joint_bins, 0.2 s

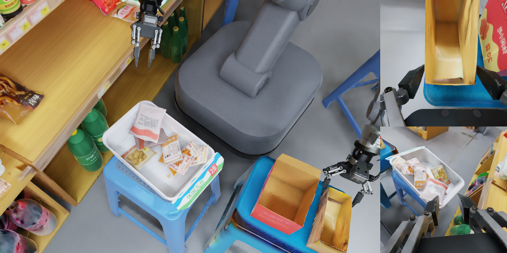R joints -94 71 27 122 -24 -23 -31, 359 -130 203, 66 38 -64, 69 -65 32, 36. L joints 99 -56 -41 -78 -38 2 7, 261 549 15, 69 15 -71, 22 -98 0, 86. Camera 762 372 960, -38 -30 -88, -64 77 2

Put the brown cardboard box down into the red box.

128 128 128 128 128 128 128 103 124 128 130 132 128 127 129 133
